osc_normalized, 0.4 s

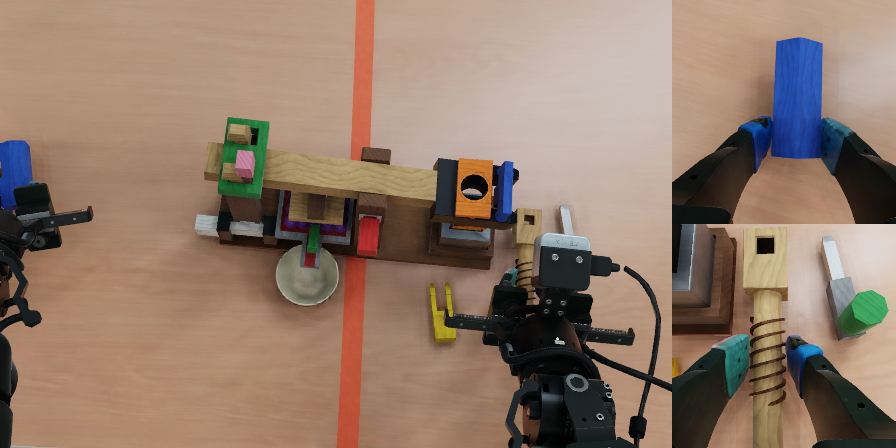R 258 -171 32, 71 0 -70, -6 -100 -6, 20. L 327 323 38, 64 12 -76, 19 -98 0, 27. Camera 44 4 914, 29 1 -96, 3 -100 0

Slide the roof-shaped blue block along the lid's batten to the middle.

[0.004, -0.001, -0.002, 0.000, 0.000, 0.000, 1.00, -0.004, 0.000, -0.008, -0.001, 0.004, 0.000, 1.00]
